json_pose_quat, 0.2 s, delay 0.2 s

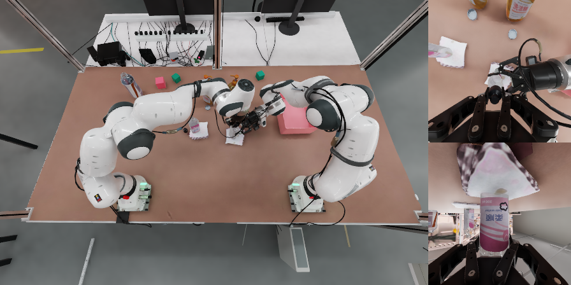R 348 -92 118, -50 85 -17, -86 -51 -1, 65. L 353 -102 176, 1 1 -100, 28 -96 -1, 33. Camera -96 14 1051, 36 1 -93, 0 -100 -1
{"right": {"position": [0.348, -0.092, 0.118], "rotation": [0.322, -0.664, 0.377, 0.559], "gripper": 0.065}, "left": {"position": [0.353, -0.102, 0.176], "rotation": [0.005, -0.990, -0.139, -0.004], "gripper": 0.033}}

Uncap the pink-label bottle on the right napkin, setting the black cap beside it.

{"right": {"position": [0.347, -0.094, 0.111], "rotation": [0.318, -0.666, 0.375, 0.561], "gripper": 0.025}, "left": {"position": [0.351, -0.101, 0.180], "rotation": [0.003, -0.822, -0.569, -0.003], "gripper": 0.000}}
